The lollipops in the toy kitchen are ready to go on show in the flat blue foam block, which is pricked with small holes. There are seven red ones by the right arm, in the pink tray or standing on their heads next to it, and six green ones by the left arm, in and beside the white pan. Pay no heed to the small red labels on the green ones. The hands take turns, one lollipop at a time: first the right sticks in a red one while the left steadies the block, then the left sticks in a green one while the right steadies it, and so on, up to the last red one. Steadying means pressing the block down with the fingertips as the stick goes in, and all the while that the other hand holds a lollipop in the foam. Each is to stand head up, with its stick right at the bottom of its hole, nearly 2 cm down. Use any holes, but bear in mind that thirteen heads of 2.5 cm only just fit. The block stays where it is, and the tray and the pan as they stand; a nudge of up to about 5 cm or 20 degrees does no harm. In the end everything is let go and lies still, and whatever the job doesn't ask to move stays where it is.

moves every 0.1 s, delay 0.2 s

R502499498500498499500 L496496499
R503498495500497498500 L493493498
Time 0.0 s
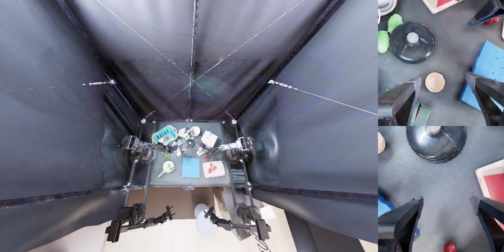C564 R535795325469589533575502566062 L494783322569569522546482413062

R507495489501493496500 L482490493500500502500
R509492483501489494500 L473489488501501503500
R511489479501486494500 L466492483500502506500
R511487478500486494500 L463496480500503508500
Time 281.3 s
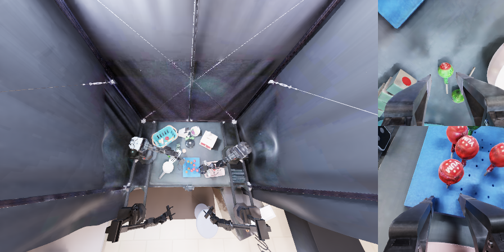C564 R531806269422561484479499598031 L471803302498600502437501422034

R500501498 L493514502
R500501498 L493510501
R500501498 L493510502
R500501498 L493511502
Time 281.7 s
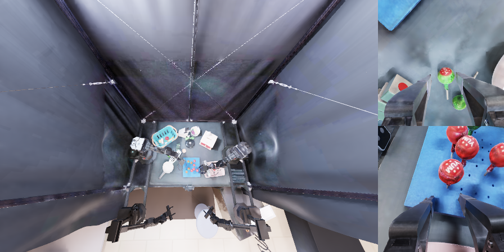C564 R531806269422561484479499598031 L470807302498600502437501422034

R500501498 L493511502
R500501498 L494509502
R500501498 L493508501
R500501498 L494506501
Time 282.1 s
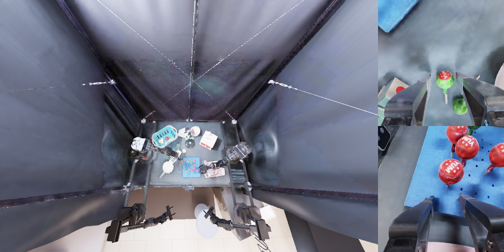C564 R531806269422561484479499598031 L470809302498600502437501422034

R500501498 L493505502
R500501498 L493504502
R500501498 L493504502
R500501498 L493504502
R500501498 L494504502
R500501498 L494504502
R500501498 L495503501
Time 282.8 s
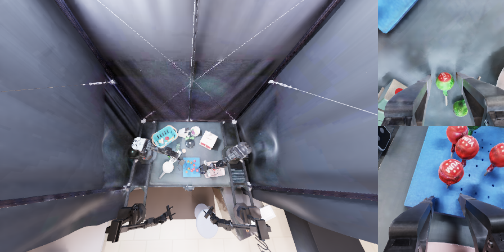C564 R531806269422561484479499598031 L470810302498600502437500422034

R500501498 L495503501
R500501498 L496502501
R500501498 L496502501
R500501498 L496502501
R500501498 L496502501
R500501498 L496502501
R500501498 L497502500
R500501498 L498501500
R500501498
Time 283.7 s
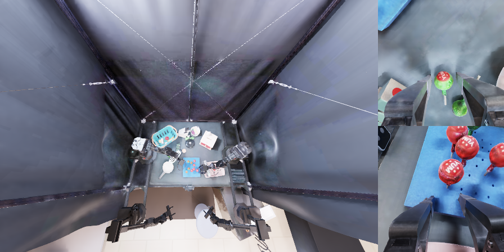C564 R531806269422561484479499598031 L469810303497600503437500422034

R500501498
R500501498
R500501498
R500501498
R500501498
R500501498
R500501498 L500500500501499500475
R500501498 L500500500501500500475
R500501498 L500500500500500500483
R500501498 L500500500500500500483
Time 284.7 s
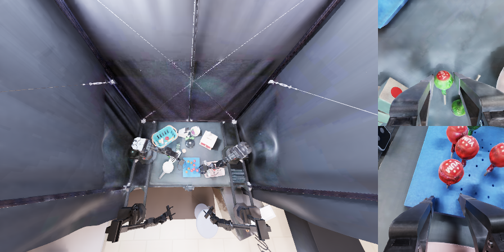C564 R531806269422561484479499598031 L469810303497600503438501422027

R500501498 L500500500500500500483
R500501498 L500498499
R500501498 L500497500
R500501498 L501487499
R500501498 L502478499
R500501498 L508471497496498494490
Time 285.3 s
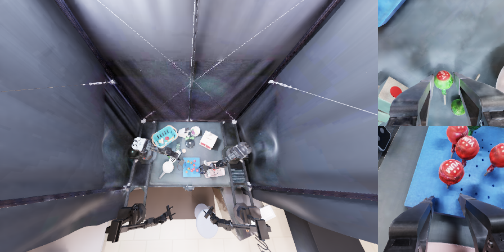C564 R531806269422561484479499598031 L468810303495600504438500422027

R500501498 L513469494493495489490
L517475493490492484490
L517481494489490482490
L515487495488488482490
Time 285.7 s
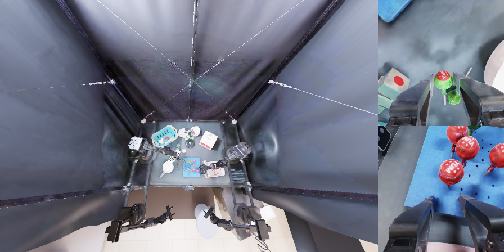C564 R531806269422561484479499598031 L470802301506600496443500418027

L515488495488488481490
L517488495489488481490
L517489495490488481490
L517490494491488481490
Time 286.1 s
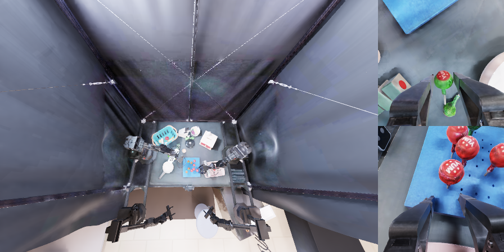C564 R531806269422561484479499598031 L474799299525596486453500412027

L518489494491488480490
L519488494491488480490
L519487492492488480490
L519487491493487480490
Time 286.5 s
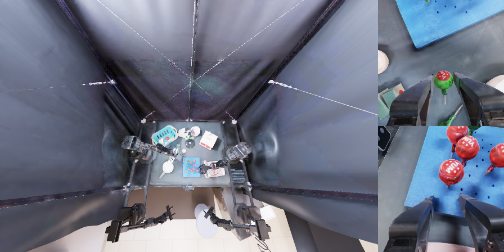C564 R531806269422561484479499598031 L479797297547586482467499406027

L520487491494487480490
L521486491495487480490
L521486491496486481490
L521488491498485481490
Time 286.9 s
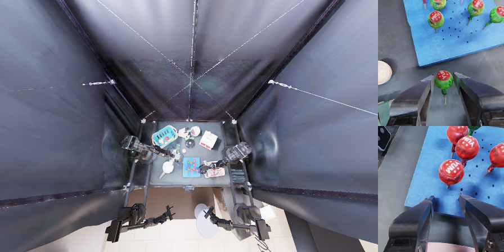C564 R531806269422561484479499598031 L485793294568571485481498402027

L521489492500484482490
L521489492502484483490
L521489493504484483490
L522486492505483483490
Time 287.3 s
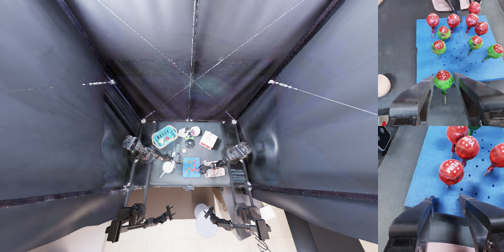C564 R531806269422561484479499598031 L492790290583555498499498400027

L522484492506483483490
L521485492506482484490
L519487493506483486490
L514489495504488490490
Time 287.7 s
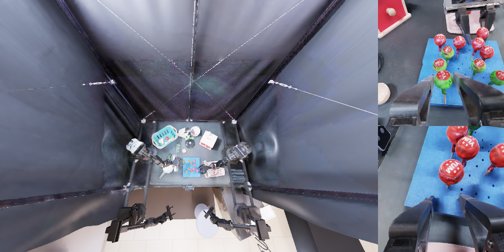C564 R531806269422561484479499598031 L498787288590539520520503402027

L512490495503489491490
L511491496504489492490
L510491495504491493490
L508493495503493494490
